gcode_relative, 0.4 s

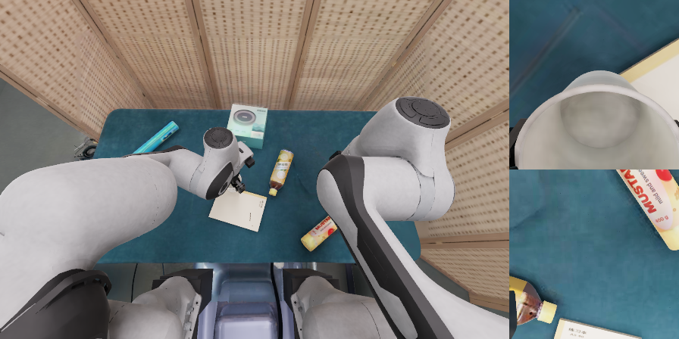R 322 -244 300, -5 2 -100, -100 -1 4, 85. L 405 59 98, -2 -1 -100, -74 -67 2, 66. Camera 158 -17 855, 37 -1 -93, 0 -100 2

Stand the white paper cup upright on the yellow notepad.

T2 G91 G1 X-47.9 Y-19.1 Z-13.6 A0.1 B0.1 C-4.1 S66.0
